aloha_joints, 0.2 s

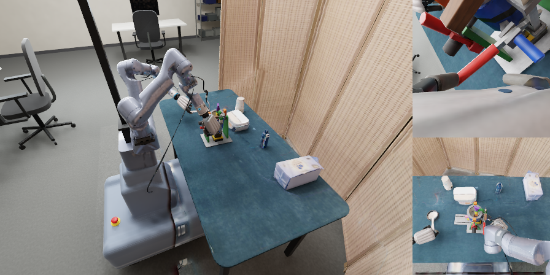R joints 117 -67 4 -95 101 58 -41, 358 -56 161, -5 71 -70, 64 -51 -57, 56, tips -11 100 121, -24 146 135, -28 82 82, -48 88 81, -64 89 70. L joints -31 -88 24 -29 114 96 18, 349 327 53, 54 10 -84, 19 -98 1, 31, tips -17 105 109, -2 132 135, 8 89 66, 27 85 67, 45 85 61. Camera 66 -923 873, 24 73 -65, 95 -32 -1
[-0.533, -1.534, 0.411, -0.505, 1.998, 1.676, 0.321, 0.30, -0.017, 0.105, 0.109, -0.002, 0.132, 0.135, 0.008, 0.089, 0.066, 0.027, 0.085, 0.067, 0.045, 0.085, 0.061, 2.037, -1.173, 0.061, -1.658, 1.764, 1.010, -0.713, 0.54, -0.011, 0.100, 0.121, -0.024, 0.146, 0.135, -0.028, 0.082, 0.082, -0.048, 0.088, 0.081, -0.064, 0.089, 0.070]

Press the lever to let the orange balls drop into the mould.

[-0.545, -1.498, 0.414, -0.575, 2.002, 1.664, 0.350, 0.38, -0.017, 0.106, 0.108, -0.002, 0.131, 0.135, 0.008, 0.089, 0.066, 0.027, 0.085, 0.067, 0.045, 0.085, 0.061, 2.036, -1.189, 0.052, -1.666, 1.744, 0.998, -0.689, 0.61, -0.011, 0.100, 0.120, -0.024, 0.146, 0.135, -0.028, 0.082, 0.082, -0.048, 0.088, 0.081, -0.064, 0.089, 0.070]
